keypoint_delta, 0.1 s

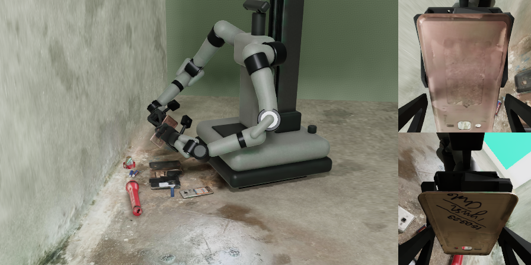R -144 628 1771, 34 16 -93, -61 -71 -35, 68. L -149 646 1746, -54 9 83, 63 70 34, 81. Camera 882, 0 34 94, 100 0 0

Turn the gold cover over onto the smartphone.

R500500500494493496506507503 L499499500484484491513516505
